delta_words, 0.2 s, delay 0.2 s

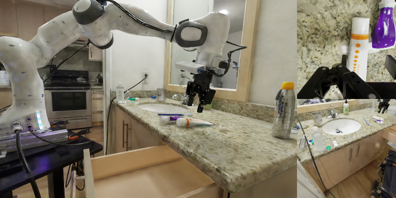R 194 113 597, -14 98 17, -33 -20 92, 66. Camera 192, 0 14 99, 100 -3 0

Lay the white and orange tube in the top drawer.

R left 3 down 49 away 8 tipaway 0 open 1
